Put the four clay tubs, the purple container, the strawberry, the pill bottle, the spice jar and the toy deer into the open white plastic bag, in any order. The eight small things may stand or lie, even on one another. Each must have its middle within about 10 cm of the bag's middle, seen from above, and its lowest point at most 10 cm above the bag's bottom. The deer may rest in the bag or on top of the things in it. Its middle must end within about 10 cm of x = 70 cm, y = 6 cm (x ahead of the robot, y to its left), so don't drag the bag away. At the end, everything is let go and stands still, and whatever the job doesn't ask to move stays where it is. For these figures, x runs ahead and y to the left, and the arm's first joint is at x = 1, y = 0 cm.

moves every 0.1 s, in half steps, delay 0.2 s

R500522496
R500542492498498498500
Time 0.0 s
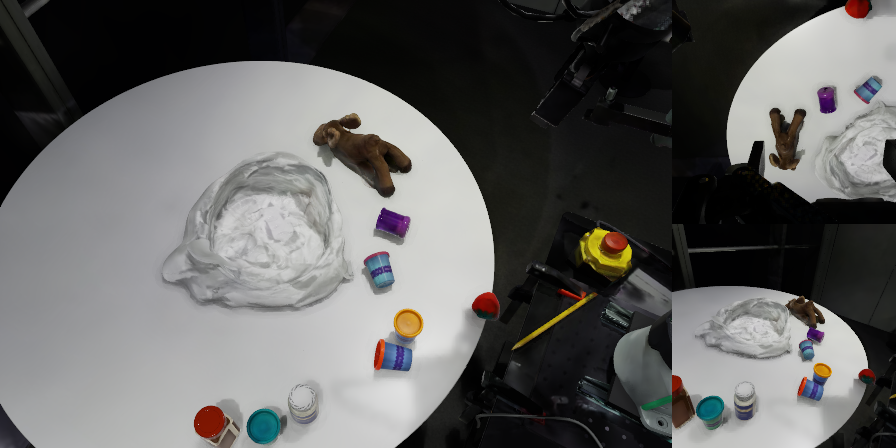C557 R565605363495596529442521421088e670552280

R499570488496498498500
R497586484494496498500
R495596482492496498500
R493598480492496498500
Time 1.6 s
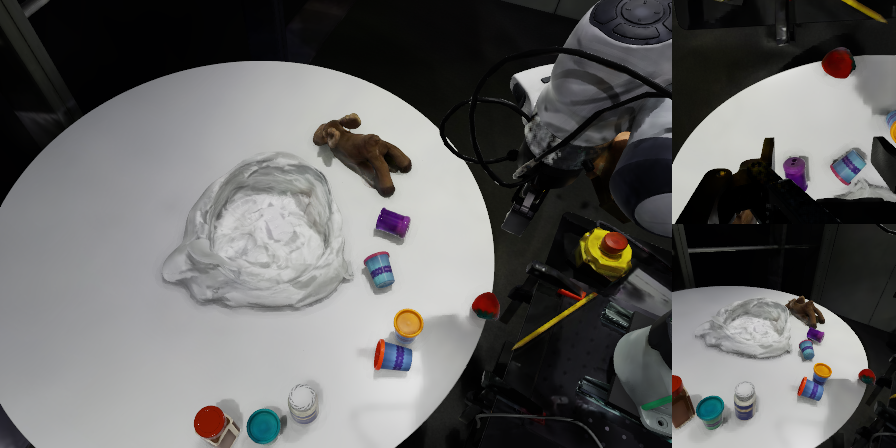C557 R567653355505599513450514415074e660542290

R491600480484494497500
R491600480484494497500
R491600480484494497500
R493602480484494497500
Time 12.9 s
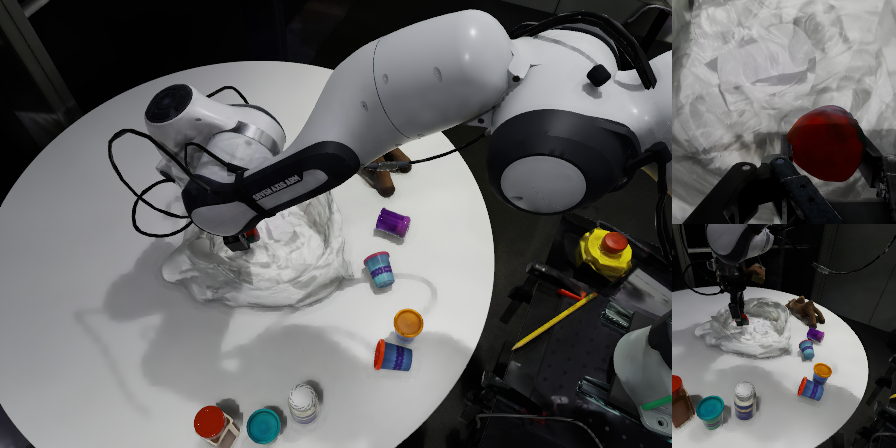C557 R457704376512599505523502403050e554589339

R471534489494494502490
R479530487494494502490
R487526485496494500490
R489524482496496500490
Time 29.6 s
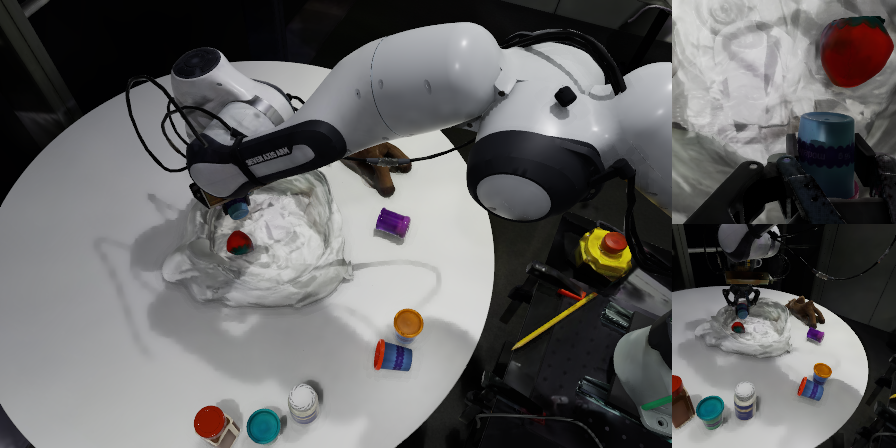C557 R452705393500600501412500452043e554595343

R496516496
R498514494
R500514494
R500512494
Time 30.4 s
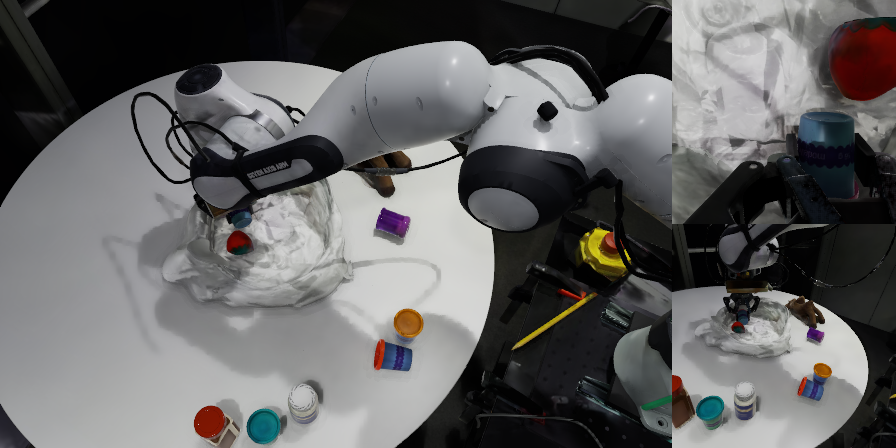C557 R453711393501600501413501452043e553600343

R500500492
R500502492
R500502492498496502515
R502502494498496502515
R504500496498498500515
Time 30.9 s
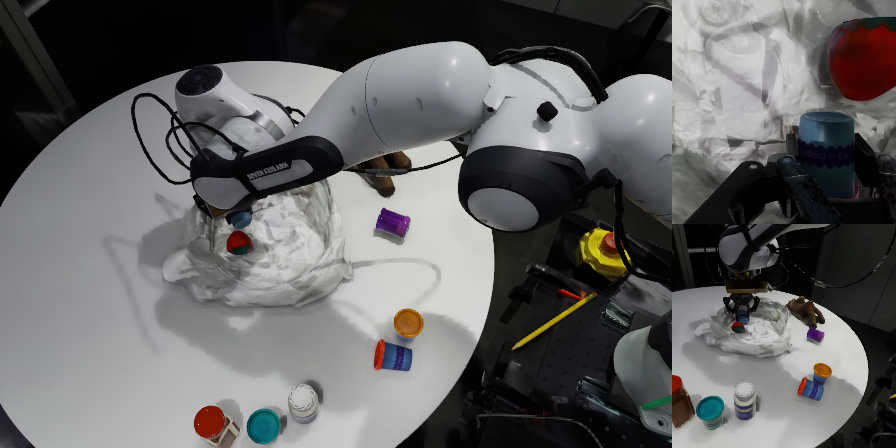C557 R453712393500600501413501451043e553600343

R504498498498500500509
R504496498
R504496498
R504496498
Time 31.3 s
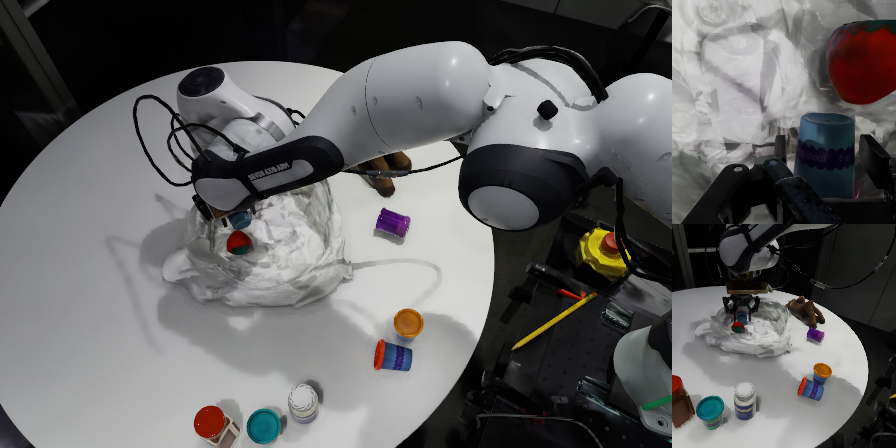C557 R453712392500600500413500450058e553600344

R504496498
R502496498
R502496498
hold
hold
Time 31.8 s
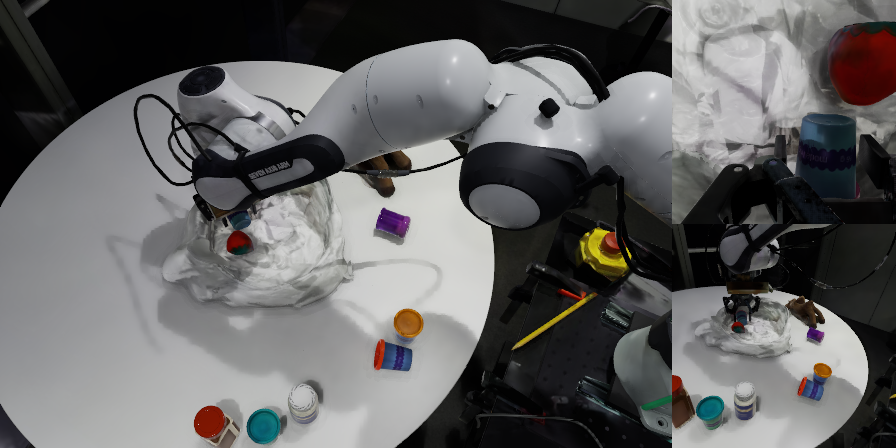C557 R453712392500600500413500450058e553600344

hold
hold
hold
hold
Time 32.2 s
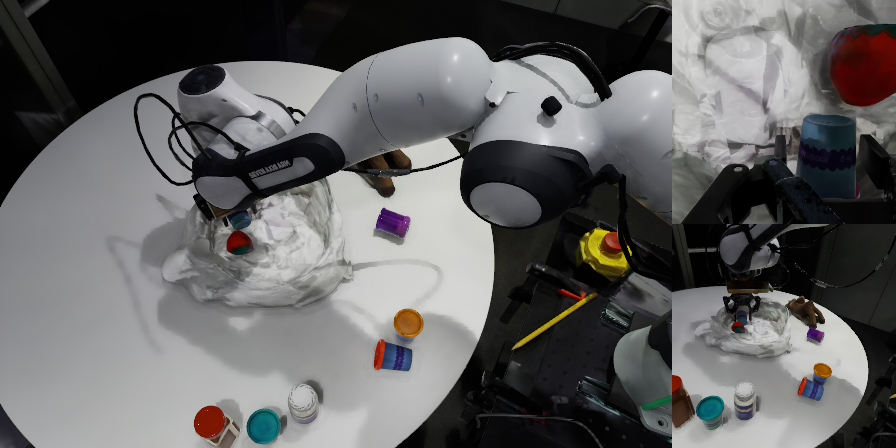C557 R453712392500600500413500450058e553599344

R498480500
R498460500
R504434500
R514416497
R534412495500496496500
R556414492498494496500
R578430491498488494500
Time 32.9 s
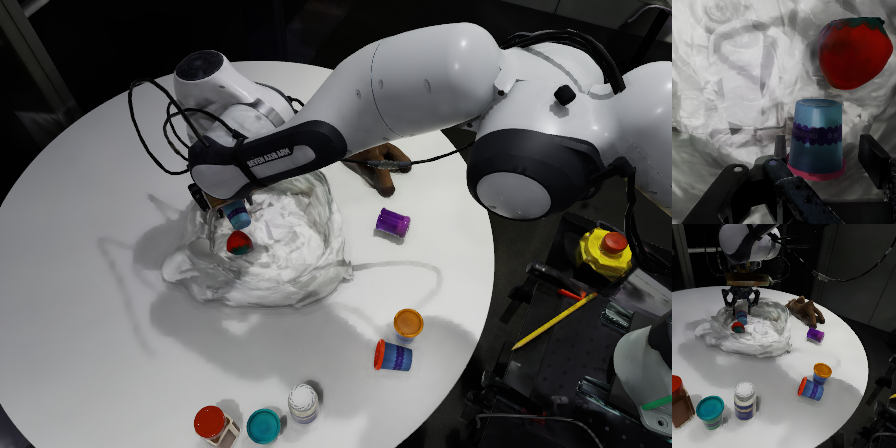C557 R452704393498600501413498450058e554593343

R594442490500484494500
R602458492500482496500
R608470491500480498500
R610478491502476498500
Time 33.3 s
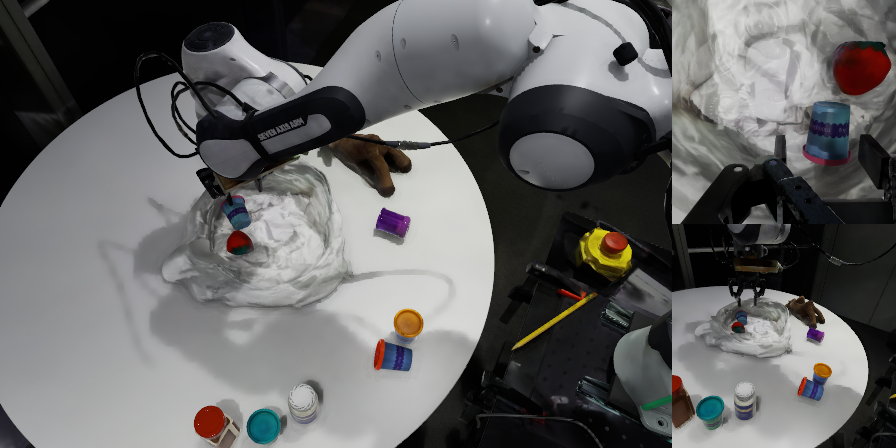C557 R460693392499600500416499446058e559580342

R610484491502474498500
R608488491502474498505
R604490491502474500505
R602492494502474500509
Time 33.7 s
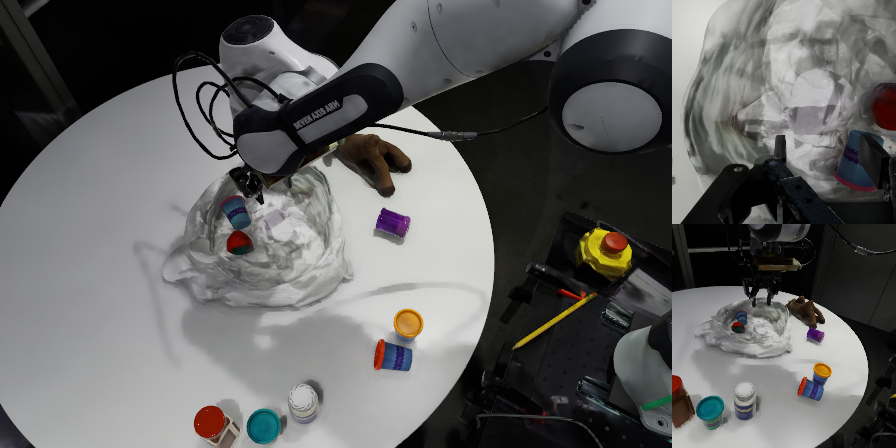C557 R474691391500600499422500437059e566568341

R600494496502472500505
R598494498502472502507
R596494500502472502500
R594494500502472502500
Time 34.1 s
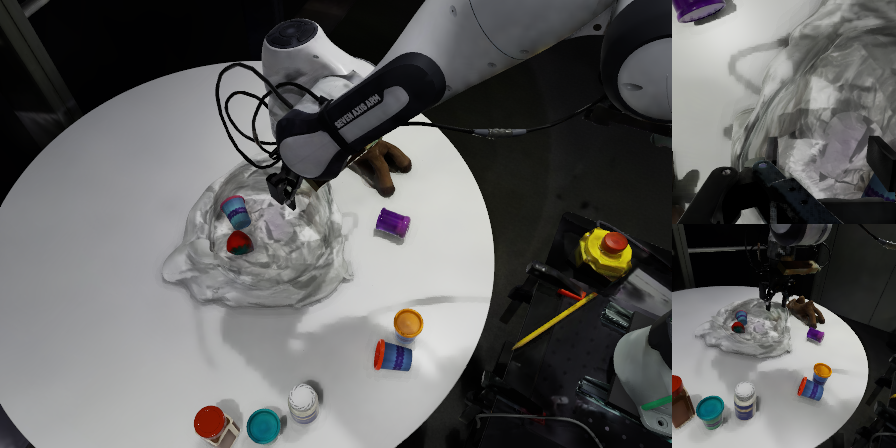C557 R489692390501600499431500427069e573559341

R592494502502472502500
R590496502502474502500
R588496504504474502500
R588498506504476502500
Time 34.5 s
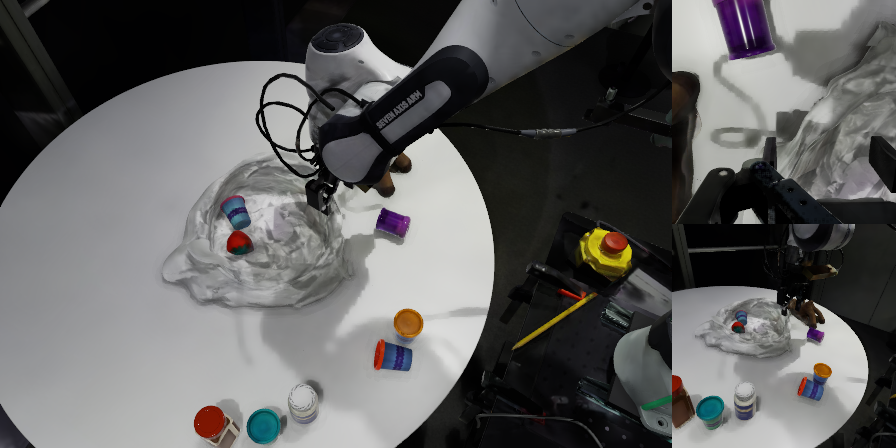C557 R503693389501600499442499419072e581553341

R582498506504478502500
R556496508502484502500
R546496510502486502500
R534498510502488502500
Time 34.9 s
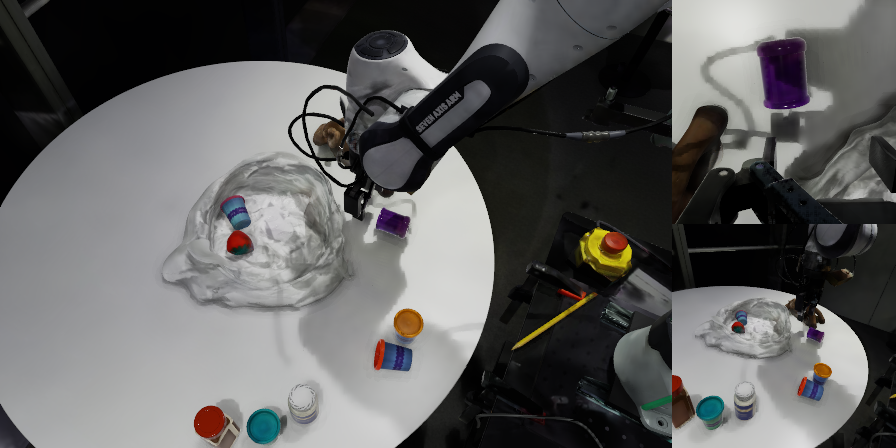C557 R517695387501600499452499413072e587548340

R531500513504490502500
R525500515504492502500
R515498517504494502500
R507500520
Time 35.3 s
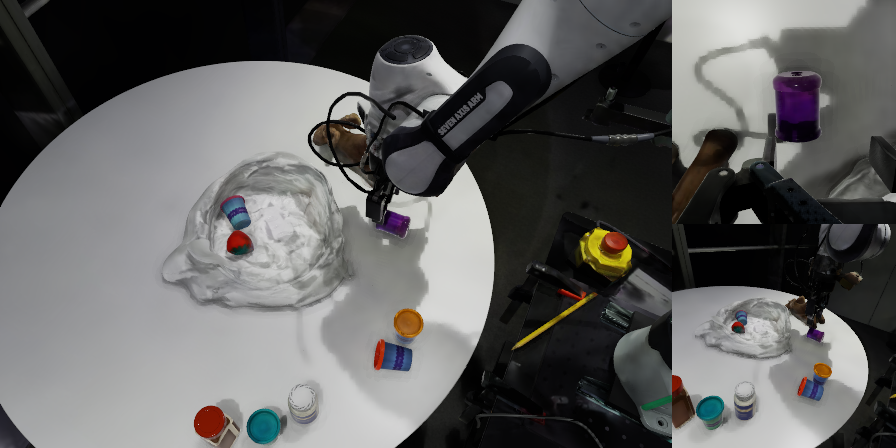C557 R525696386501600498457499410072e590546340

R501502520
R497504522
R497508522
R497510524
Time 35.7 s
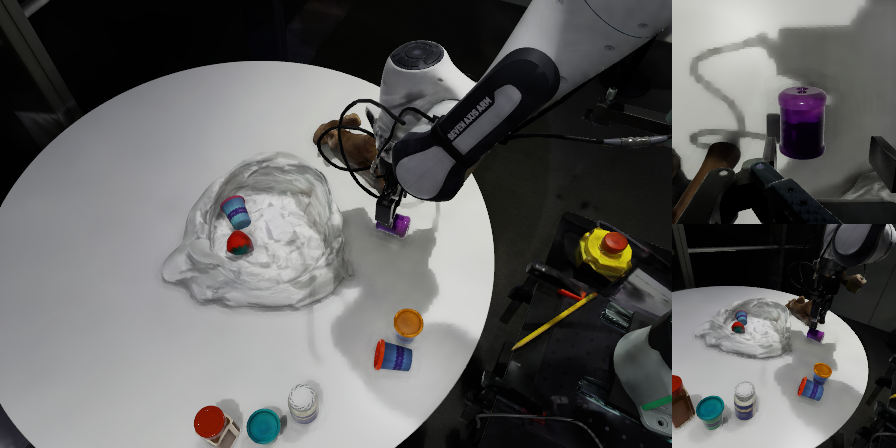C557 R528697386501600499458499409072e591546340

R495510524
R491508524
R487506525
R485504527
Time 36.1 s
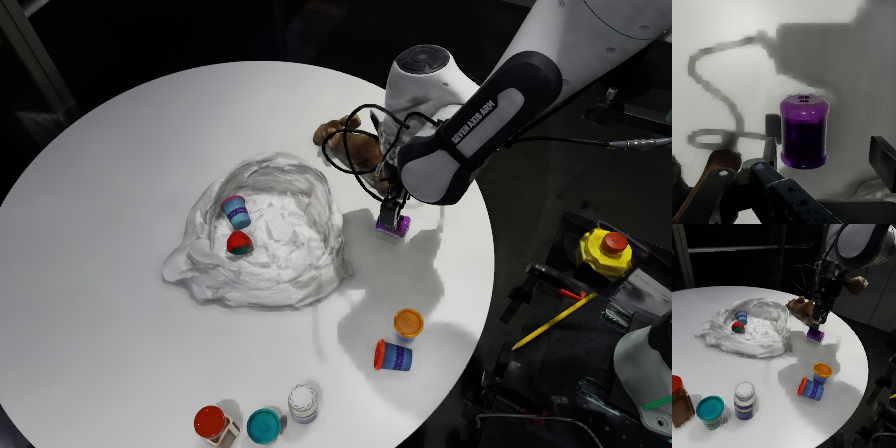C557 R530698385501600499458499409072e591546340

R485502527
R485504525
R487504521
R489506513
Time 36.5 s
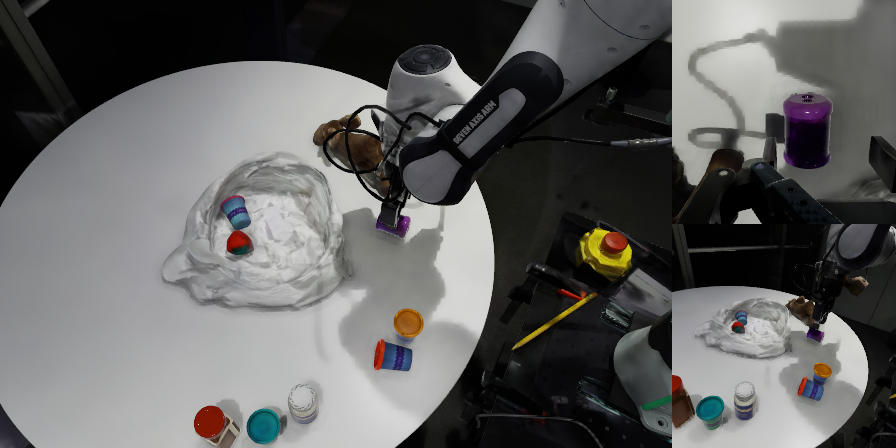C557 R530698386500600500459500409072e591546340

R492506506
R496504500
hold
hold
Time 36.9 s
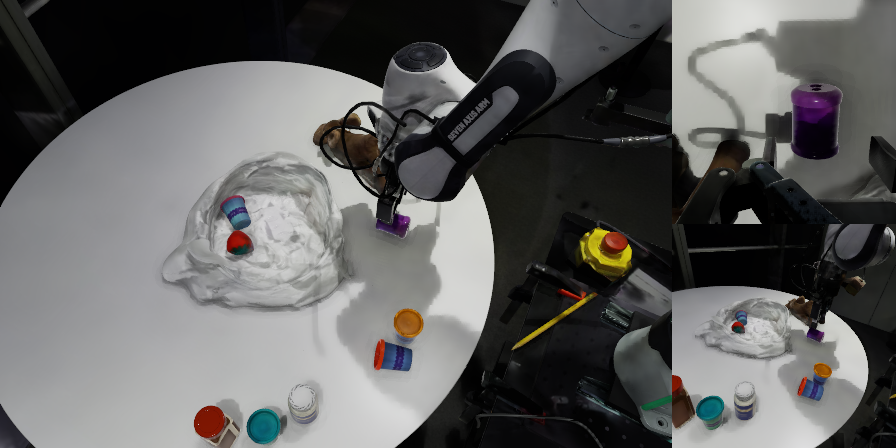C557 R528699389500600500459500409072e590547341

R502496498
R502496498
R502496498
R502496498
R502496498
R502496498
R502496498
R498512500500498500500
R494528502
R492548502
R490566502
R492572504
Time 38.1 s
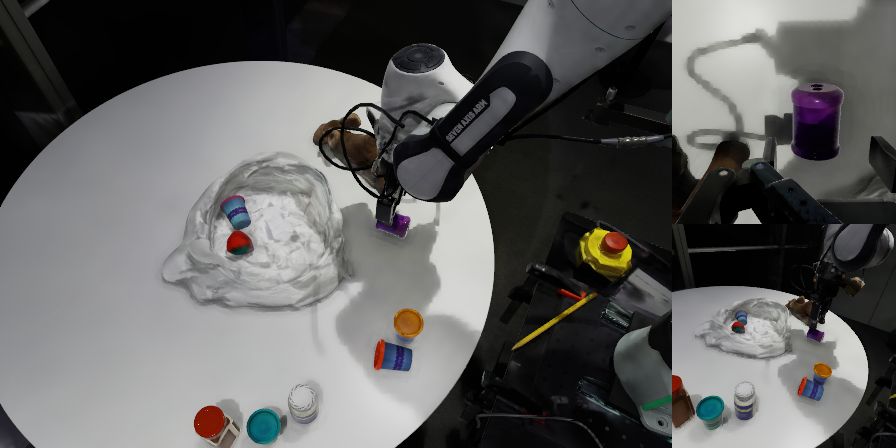C557 R528700389500600500459500409072e589548342

R492572502
R494560502
R494548502
R496532502
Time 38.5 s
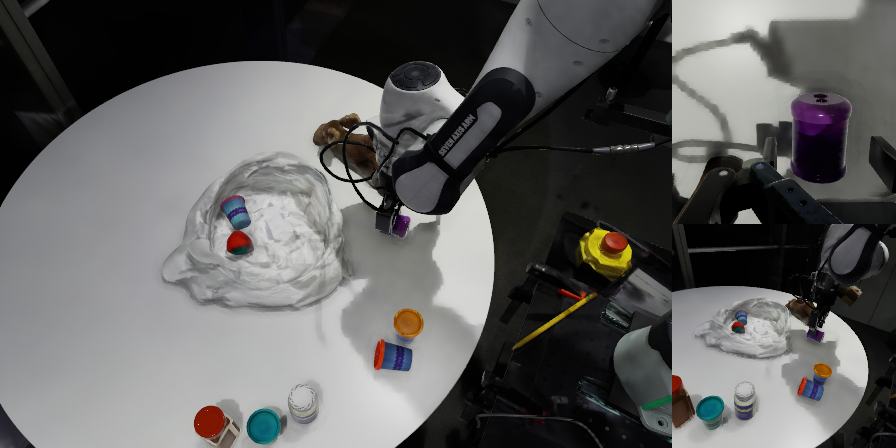C557 R528708388501600500459500409072e585552345

R496522502
R496516504502500502491
R496512504502500502491
R496512504502500502488
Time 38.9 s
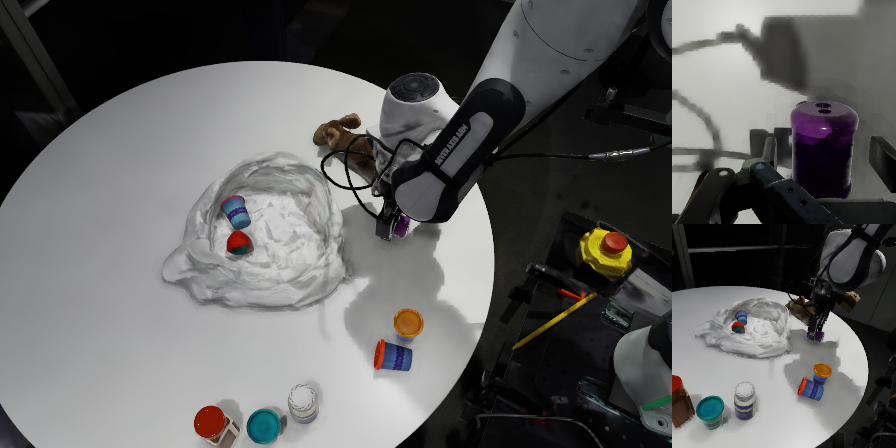C557 R529712388501600499460500409070e583554347

R496512504500500502495
R496512504500500502460
R496510502500500502460
R498508502500500502460
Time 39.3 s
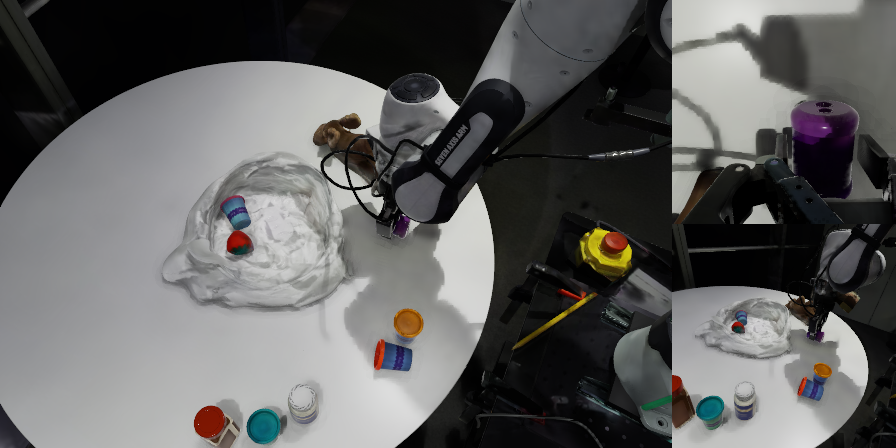C557 R528712388500600500460500409057e583554347

R498504502500500500460
R498492502500500500460
R500480502500500500460
R500454500500500500460
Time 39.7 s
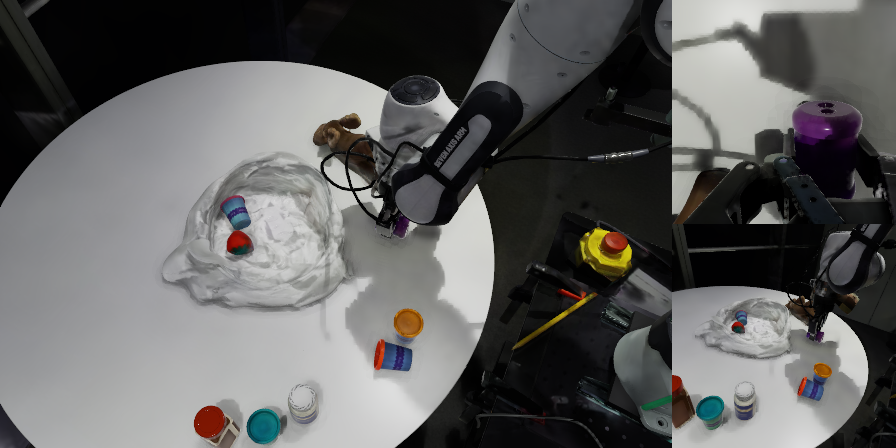C557 R528713388500600500460500409047e582555347

R502430500
R504414498
R510406494
R515424487
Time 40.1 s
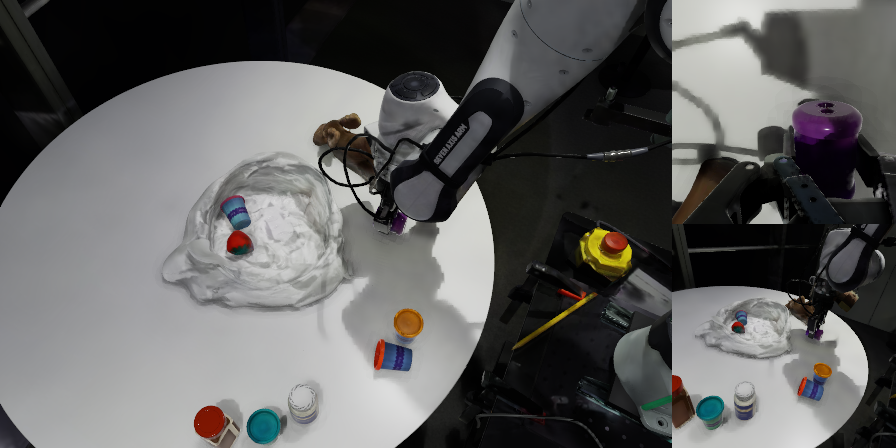C557 R527710389499600501460501409046e583554347

R519444483
R523466481
R525478481496500496490
R523482481496500496490
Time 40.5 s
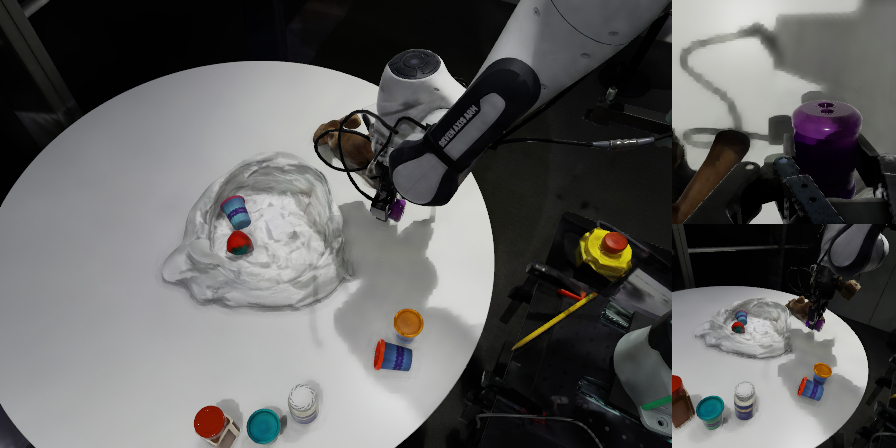C557 R525702391498600502460501409046e587550344

R521480483
R515480485
R512480489
R506486494
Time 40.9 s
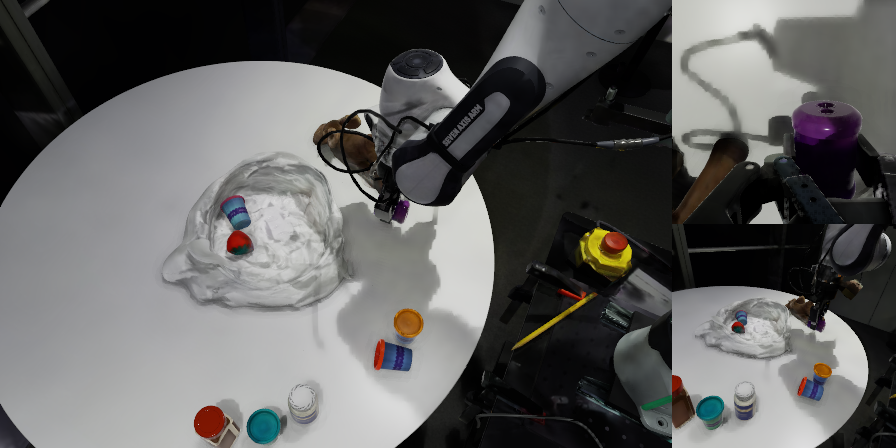C557 R527701389499600501460500409046e588549343

R502494498
hold
R498506502
R498508502
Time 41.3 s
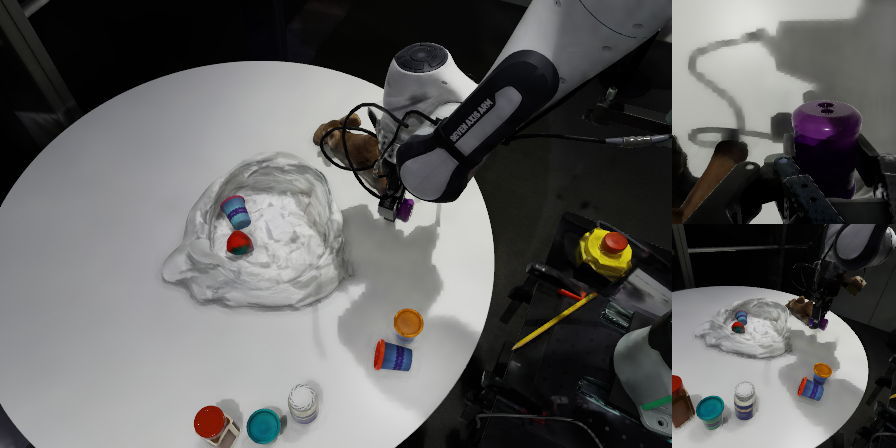C557 R528698388500600500460500408046e590547341

R496506502
R496506502
R494506502
R494506502
R496506502
R496506502
R494504502
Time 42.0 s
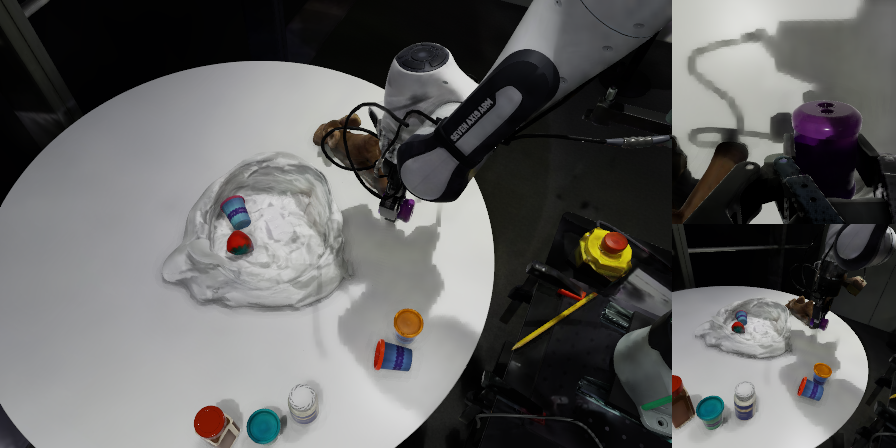C557 R529699388500600500460500409046e590547341

R494504504
R494502504
R494500504
R496500502
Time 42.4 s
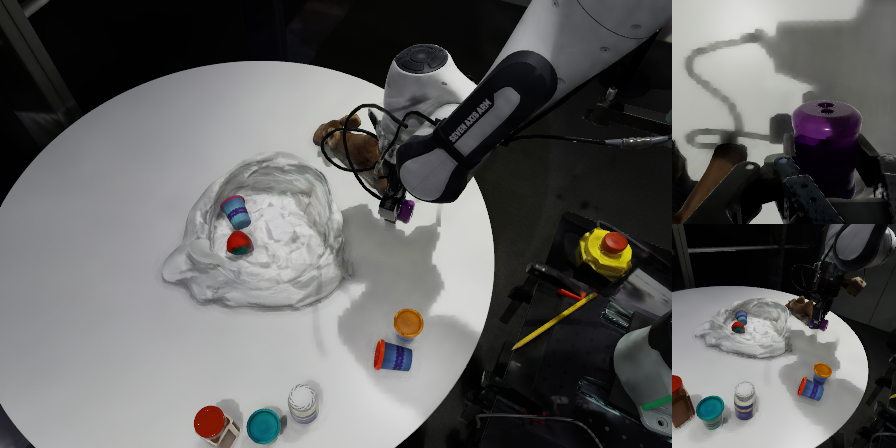C557 R529699388500600500460500409046e590547341

hold
hold
hold
hold
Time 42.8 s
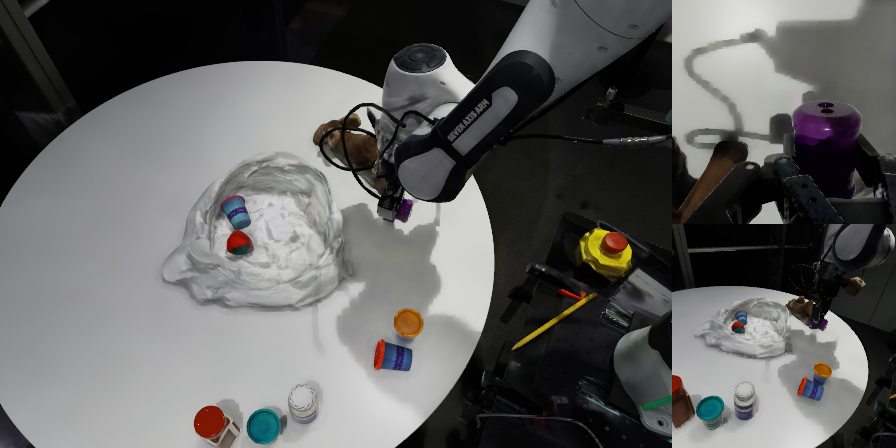C557 R528699388500600500460500409046e590547342

R482488499500494500490
R464476500500490500490
R440468499500480500490
R426466497500472498490
R416470498500462496490
R412476500500458494490
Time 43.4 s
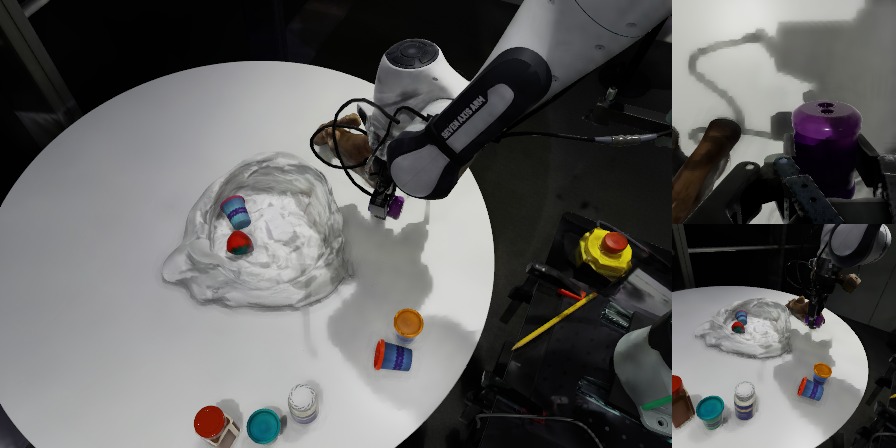C557 R522696388498600500465500406046e589547341

R412482504500454494490
R412486506500452494490
R412490510502450494490
R410494510502450494490
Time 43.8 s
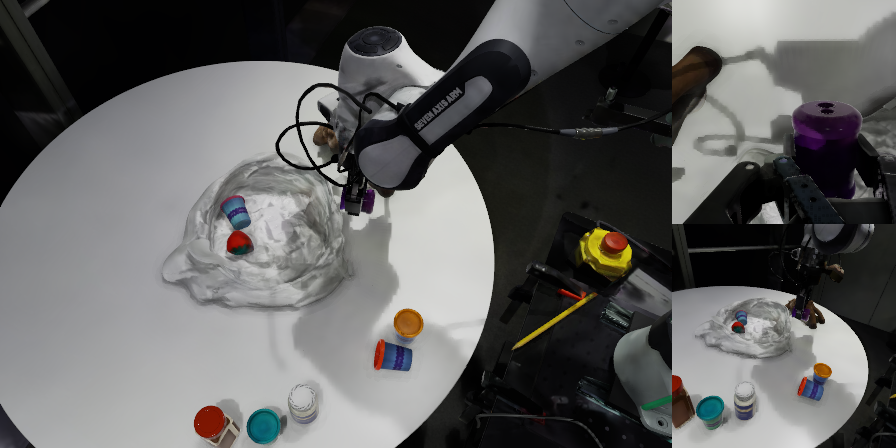C557 R508692387497600499484499401046e586549342

R408504512502452494490
R406514512504454492490
R435516513504468492490
R439534515504474492490
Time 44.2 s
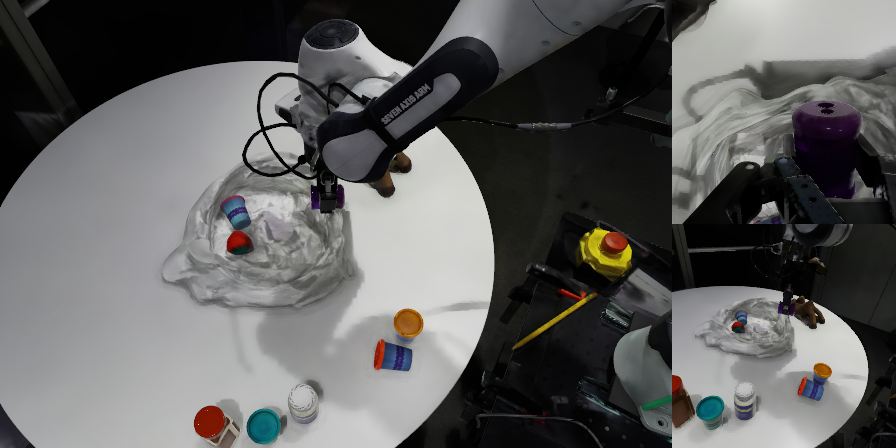C557 R494690387497600499508499400046e581554344

R441548517504478494490
R455542516504482494490
R467556515502488494490
R481560513502492494490
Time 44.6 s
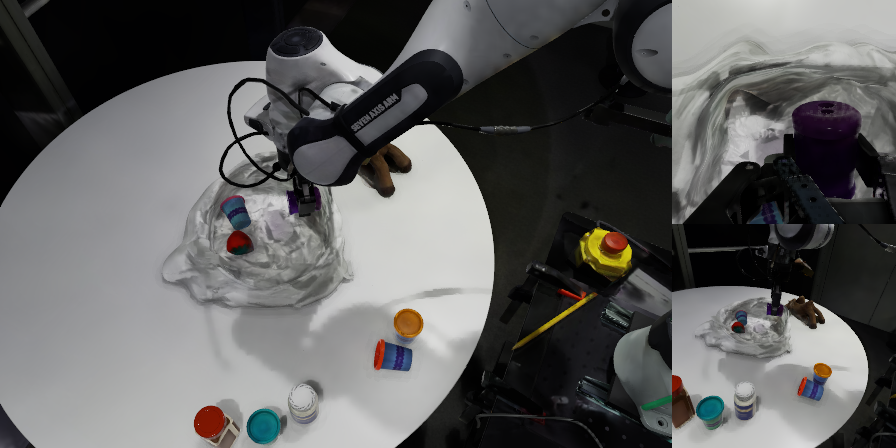C557 R484694387497600499521499402046e575561347

R489554513504494494490
R495550512504496494490
R496544510506496496490
R499536512506498496490
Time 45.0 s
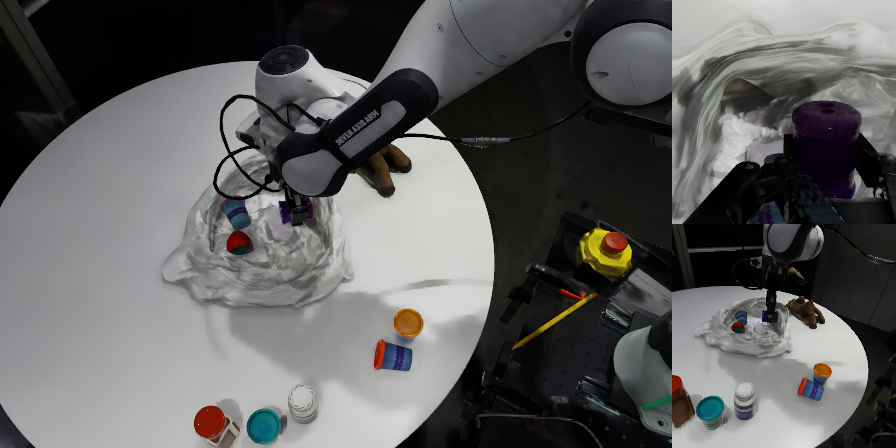C557 R481702387498600497524498403046e571568350

R499528512506498498490
R499522512508498498490
R501520512508498500490
R503518512508498500490
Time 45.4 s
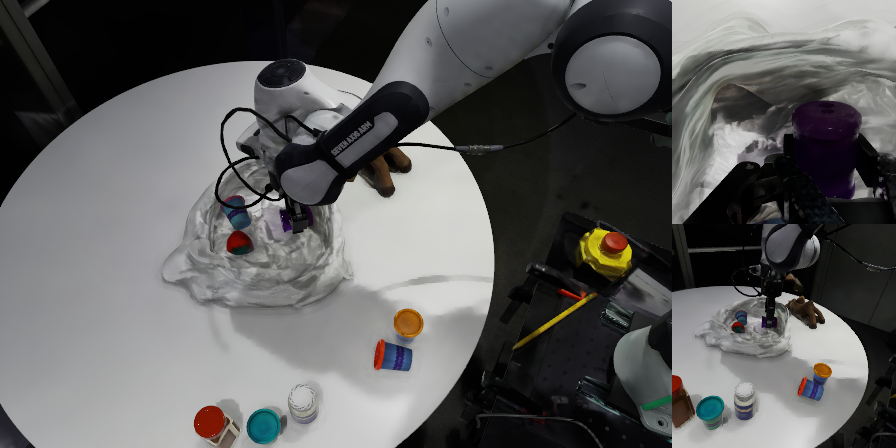C557 R481708387499600496525497403046e569572351

R505516512508498498490
R509512512508498498490
R510508510508498498490
R509504512508498498490
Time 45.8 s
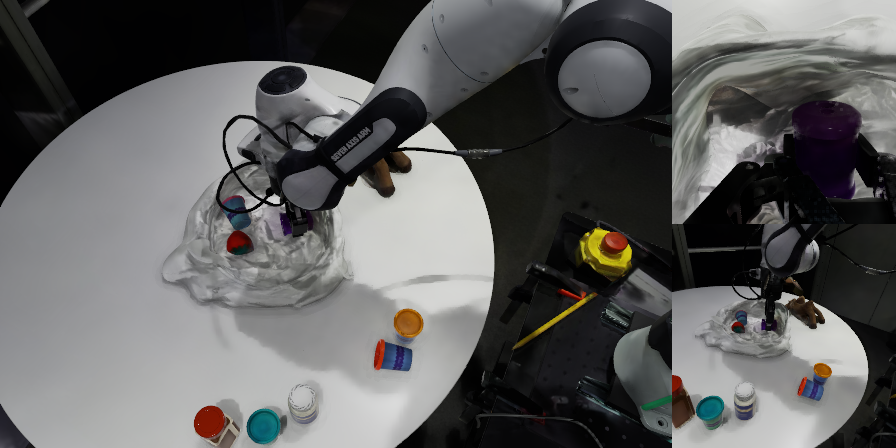C557 R481711387499600496525497403046e568573352

R508502510508498498490
R507502512508498498490
R507502512508498498490
R507502512508498498520
R507502512508500498520
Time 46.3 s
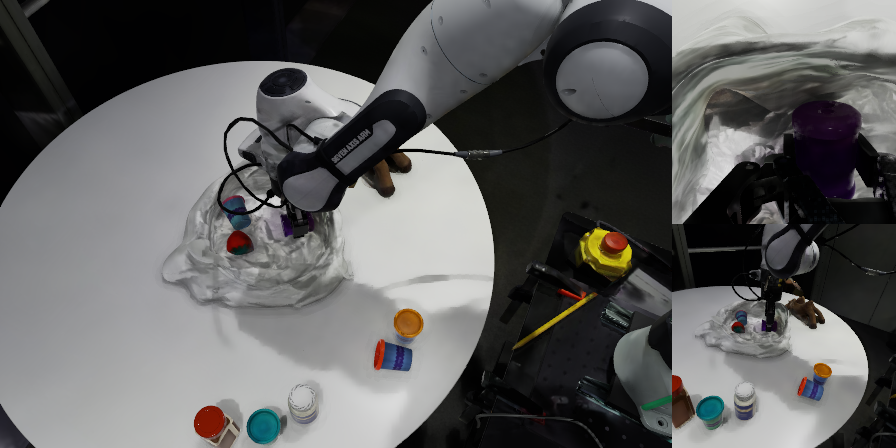C557 R481711387499600496525497403046e568574352

R506502508506500500520
R504502504504502500513
R504502500
R504500498
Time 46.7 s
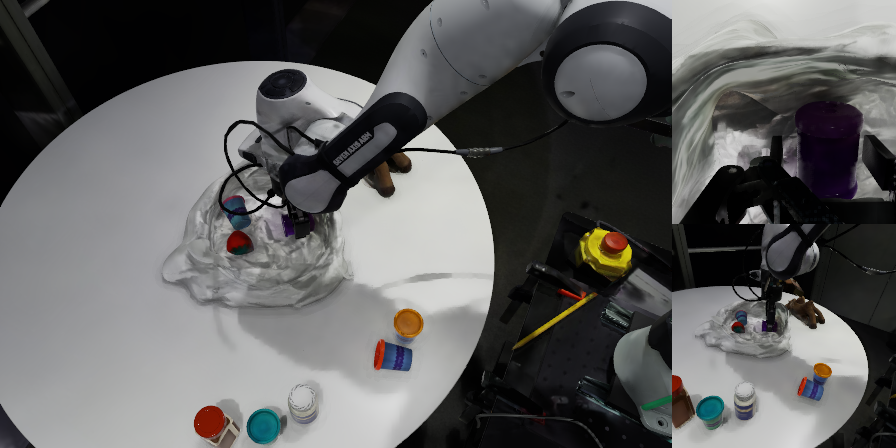C557 R481712388500600499526499404065e568574351

R504500498
hold
hold
hold
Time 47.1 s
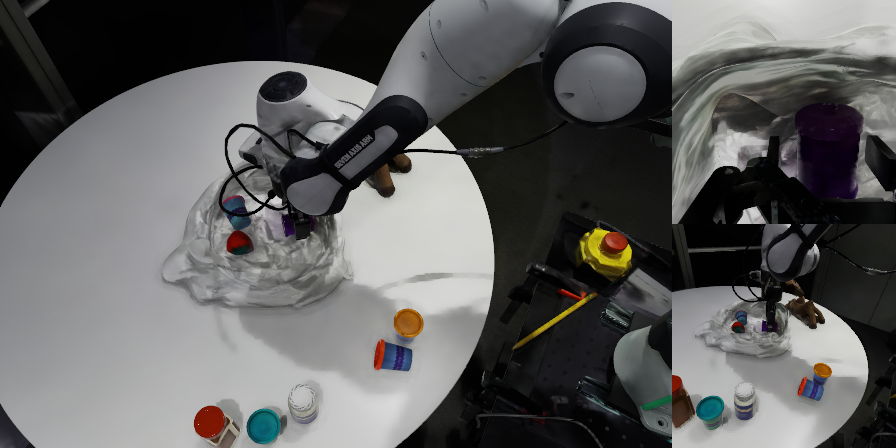C557 R482712388500600500526500403066e568573351

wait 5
R502474500
R502452500
R506426494
R515408487
R533406469498496496500
R546410452496492496500
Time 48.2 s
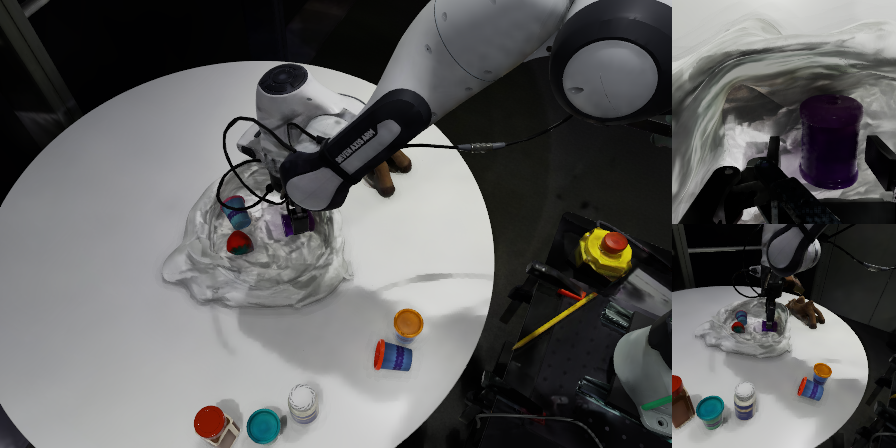C557 R481707389498600501526502403066e569570350

R561426435496488494500
R573440427494484494500
R581456422496478494500
R583466422496476496500
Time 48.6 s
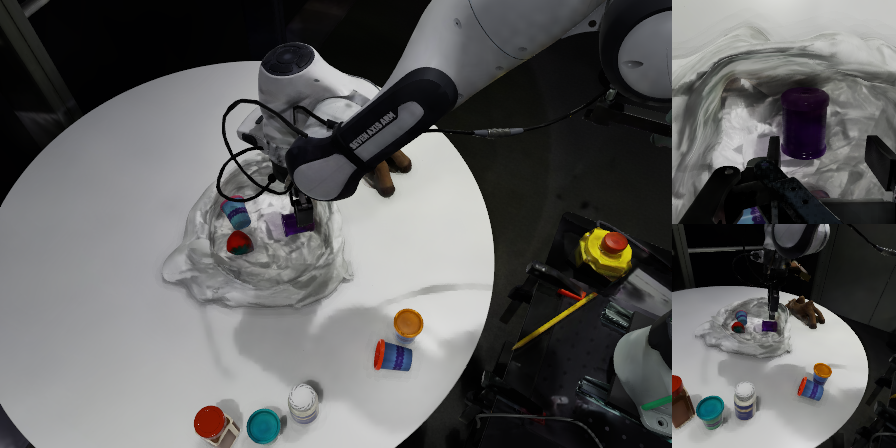C557 R484695384498600502528503404066e575561346

R581476422496472498500
R577482423498472500500
R575488425498470502505
R573490427498468502505
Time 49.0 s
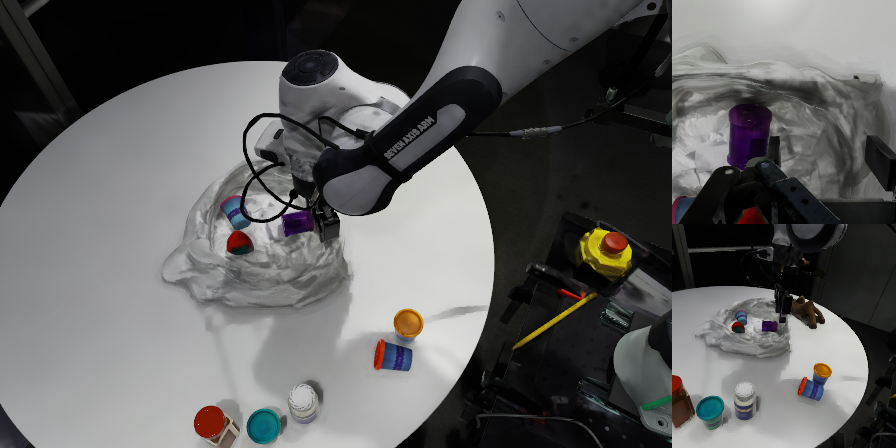C557 R494691373501600500538500407066e581552341

R571492429498468502508
R571492431500468502500
R569494431500468502505
R567494431500468502500
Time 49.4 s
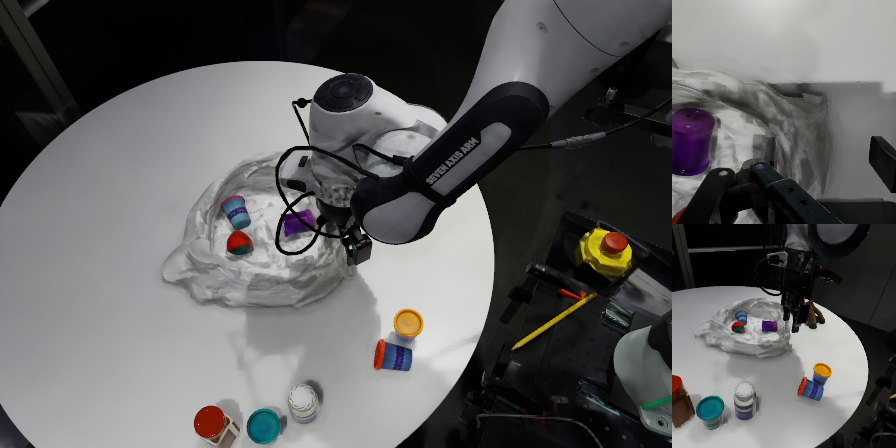C557 R505692361501600500550499413074e587547336

R567494433500468502500
R565494435500470502500
R563494435500470502500
R559494439500472502500
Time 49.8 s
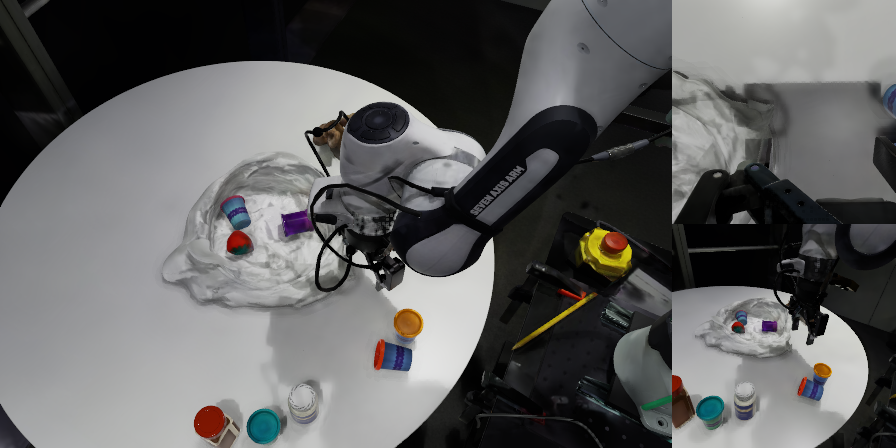C557 R515693350501600499562499421077e592543332

R542492456502480504500
R534492464502484504500
R527494471500484504500
R523494473500484502500
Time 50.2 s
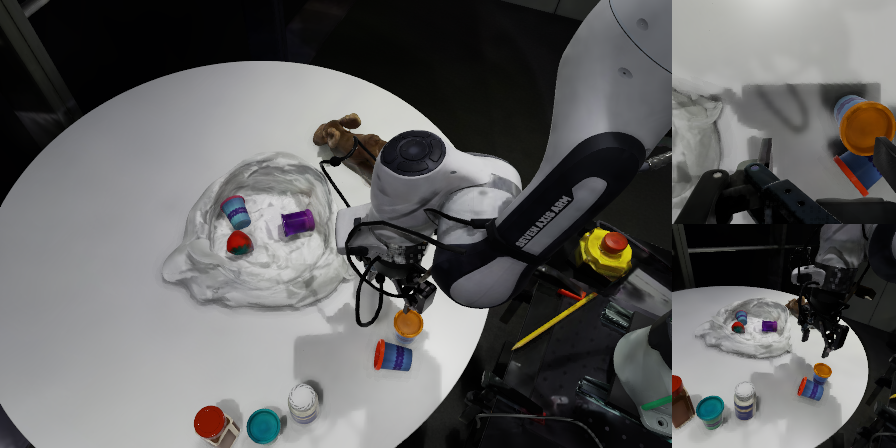C557 R524694341501600499570499428077e595540328

R519494473500486502500
R509492482500490502500
R503494486500492504500
R499496488500494504500
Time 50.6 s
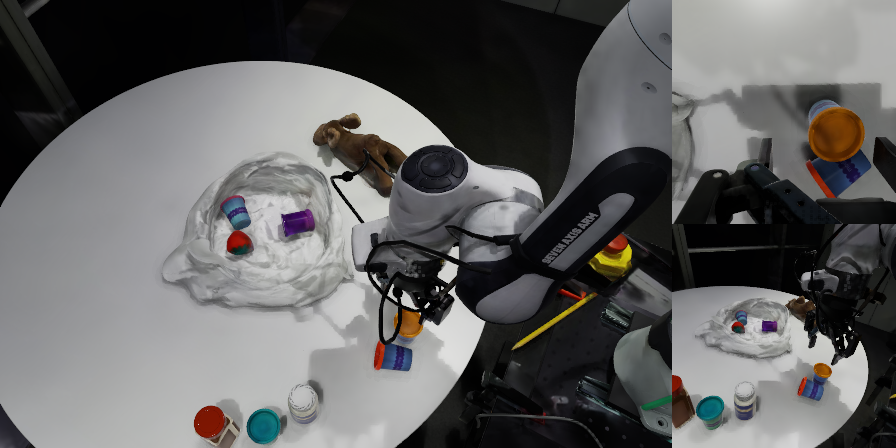C557 R529695336501600500574499432077e598538325

R497500488500494504500
R497500488500494502500
R497502488500492502500
R495502488500494502500
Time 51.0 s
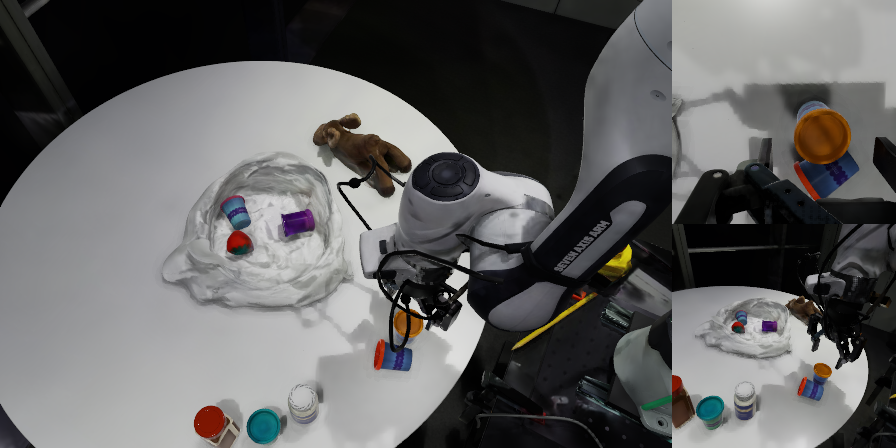C557 R532696334501600499574499433077e598538325

R492500492500494502500
R488498495
R486496499
R484494499
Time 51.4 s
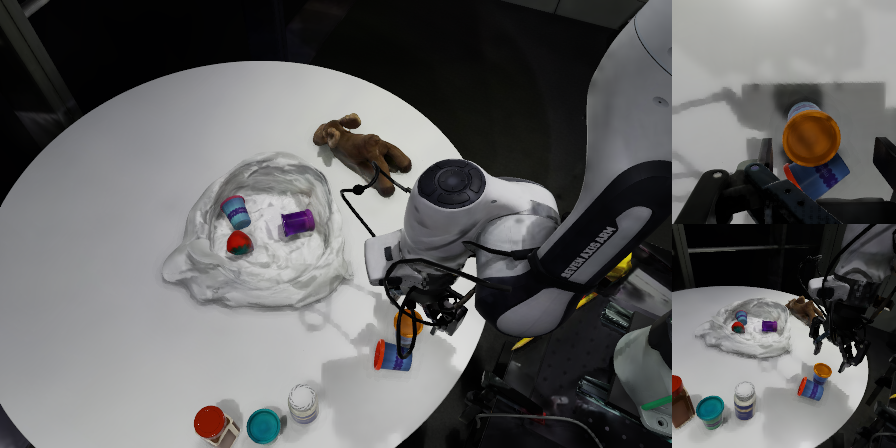C557 R533697333501600499576499435077e598538324

R484494499
R484494499
R486494499
R486496501
R490496502
R494498502
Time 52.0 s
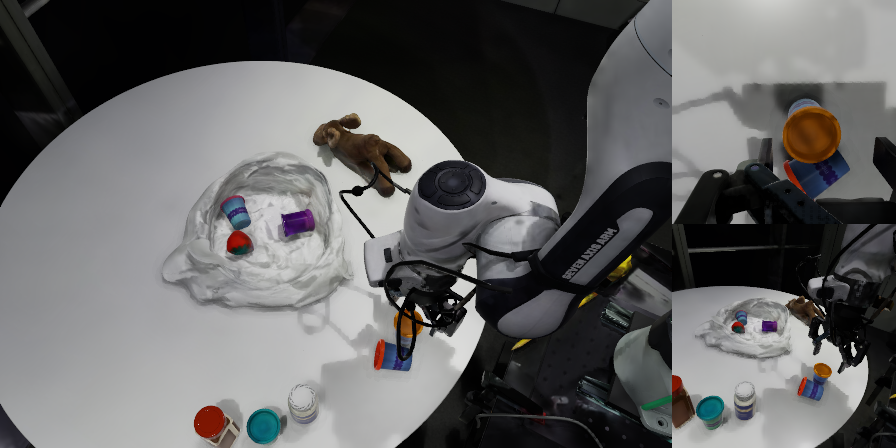C557 R532696332500600499576499435077e598538324

hold
hold
hold
hold
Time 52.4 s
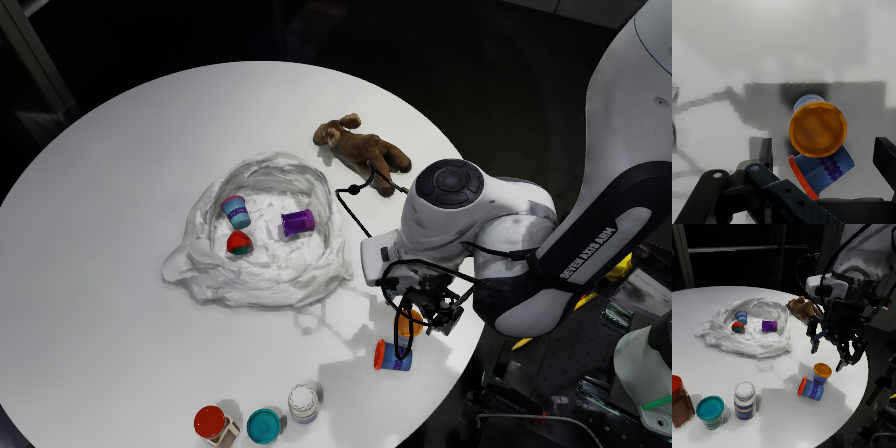C557 R531696333500600500577500436077e598538324

R498516500
R492532500
R492548500
R490564498
R492568494
R494566494496506502500
